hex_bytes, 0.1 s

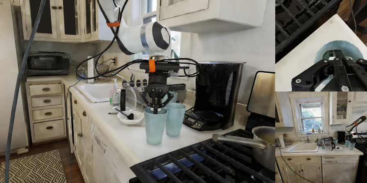R 72 221 607, -6 91 -41, -98 1 17, 3. Camera 337, 1 21 98, 100 -3 0

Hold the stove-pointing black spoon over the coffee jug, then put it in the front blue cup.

800800800800800800FFA
